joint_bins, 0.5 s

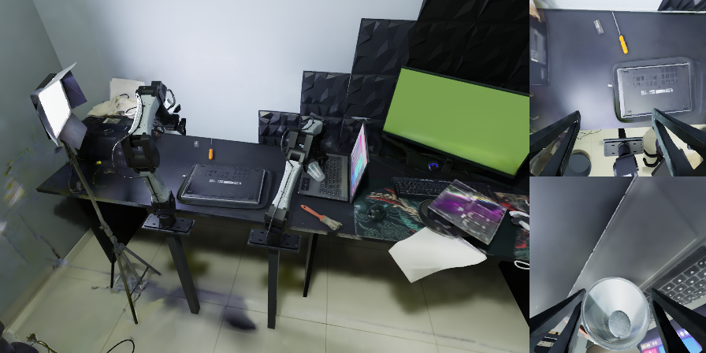R joints -14 141 130 -83 4 -47, 444 -354 56, -8 -5 -100, 55 -83 0, 84. L joints 12 78 97 -85 7 11, 272 271 298, 43 -3 -90, 0 -100 3, 98. Camera -744 -327 959, 76 14 -64, 18 -98 0

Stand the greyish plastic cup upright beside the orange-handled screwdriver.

128 128 128 128 128 128 217 128 128 128 128 128 128 255
